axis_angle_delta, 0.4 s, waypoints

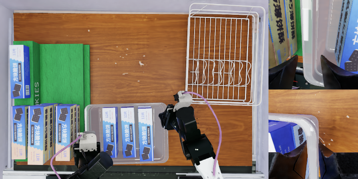R 337 -115 105, 44 38 -82, 3 -91 -40, 17. L 188 191 120, 41 18 -89, 4 -98 -18, 45. Camera 452 8 971, -2 0 -100, 2 -100 0

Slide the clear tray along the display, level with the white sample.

right position: 0.1 0.0 0.0; rotation: 0.03 -0.20 -0.98 0.2; gripper: 0.1
left position: -0.5 0.5 -1.5; rotation: 0.32 0.90 0.31 0.5; gripper: 4.4
